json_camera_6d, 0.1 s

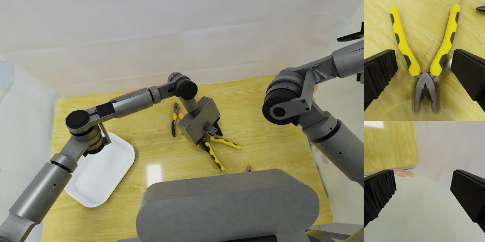R 426 -172 574, -5 -18 98, -6 -98 -18, 72. L 112 73 825, 43 64 63, -65 71 -28, 72. Camera 824, 0 -38 -93
{"right": {"position": [0.426, -0.172, 0.574], "rotation": [-0.997, 0.064, -0.037, -0.056, -0.981, -0.185], "gripper": 0.072}, "left": {"position": [0.112, 0.073, 0.825], "rotation": [0.625, 0.288, -0.725, -0.648, 0.709, -0.277], "gripper": 0.072}}

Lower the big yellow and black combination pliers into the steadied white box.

{"right": {"position": [0.426, -0.172, 0.574], "rotation": [-0.997, 0.065, -0.038, -0.057, -0.981, -0.184], "gripper": 0.072}, "left": {"position": [0.113, 0.075, 0.827], "rotation": [0.623, 0.291, -0.726, -0.651, 0.708, -0.275], "gripper": 0.072}}
